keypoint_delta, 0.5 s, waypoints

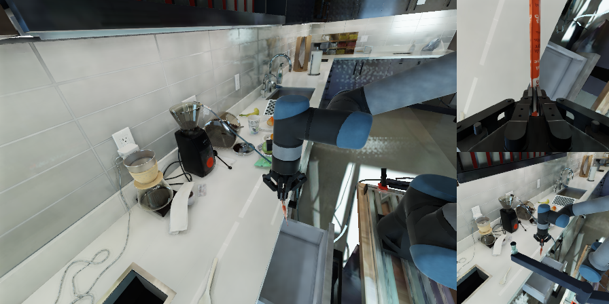R 133 436 408, 1 100 -1, 100 -1 -6, 4. Camera 591, -5 54 84, 100 8 0

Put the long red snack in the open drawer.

R531612394503500504493500498
